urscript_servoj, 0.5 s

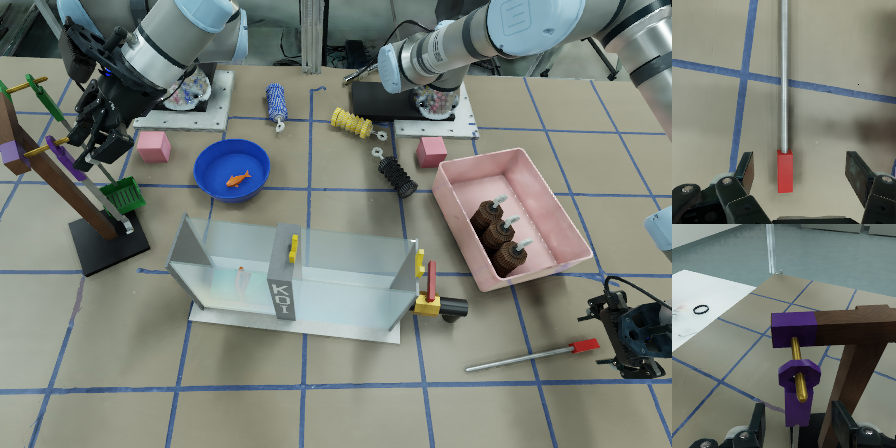R joints 100 -95 120 -141 -140 59, 488 -355 333, 41 -71 -58, -87 -50 0, 55. L joints -66 -133 -63 -80 88 -256, 728 541 114, -9 -7 -99, -98 -18 10, 74. Camera 874 6 796, -50 7 -87, 2 100 7
servoj([1.7535, -1.6572, 2.0988, -2.4692, -2.4505, 1.0264]) # right
rq_move(96) # right
servoj([-1.1562, -2.3156, -1.1046, -1.3983, 1.5380, -4.4762]) # left
rq_move(39) # left

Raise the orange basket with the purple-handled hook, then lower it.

servoj([1.7102, -1.6253, 2.1219, -2.5624, -2.4340, 0.9766]) # right
rq_move(211) # right
rq_move(38) # left
